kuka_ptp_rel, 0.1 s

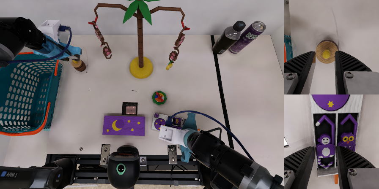R joints 47 71 -27 -12 47 -23, 141 -185 26, 15 -5 -99, 97 -18 16, 34. L joints -2 110 -87 0 55 0, 443 284 94, 29 0 -96, -1 -100 0, 29. Camera 140 -27 583, 28 1 -96, 1 -100 -1

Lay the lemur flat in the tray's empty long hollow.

R: GRIP(42.8)
L: GRIP(29.8)
